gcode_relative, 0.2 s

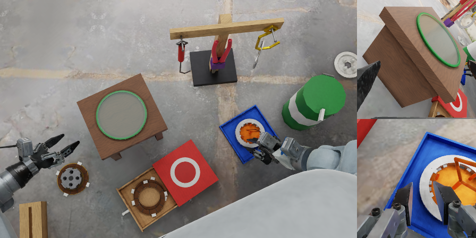R 213 -264 47, 52 37 -77, 58 -82 0, 27. L 425 242 201, 33 -88 -35, -57 -48 66, 101. Camera 123 30 1200, 22 -10 -97, -40 -92 0

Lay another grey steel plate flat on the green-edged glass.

T1 G91 G1 X0.0 Y0.1 Z-7.7 A0.0 B0.0 C0.0 S27.1
T2 G91 G1 X0.0 Y0.0 Z0.0 A0.0 B0.0 C0.0 S101.4
